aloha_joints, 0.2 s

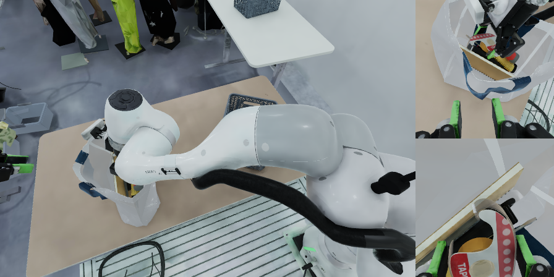R joints 39 33 14 -83 1 133 -4, 497 205 142, 12 36 -92, 80 -58 -12, 65. L joints -47 -39 47 -125 -7 111 53, 467 381 339, 17 -57 -81, -85 -51 17, 33. Camera 133 20 774, 48 -17 -86, -35 -94 -1
[-0.815, -0.681, 0.822, -2.190, -0.126, 1.940, 0.930, 0.40, 0.678, 0.574, 0.240, -1.445, 0.012, 2.327, -0.064, 0.79]

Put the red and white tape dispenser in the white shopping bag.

[-0.815, -0.681, 0.822, -2.190, -0.126, 1.940, 0.930, 0.40, 0.678, 0.568, 0.241, -1.444, 0.013, 2.321, -0.066, 0.31]
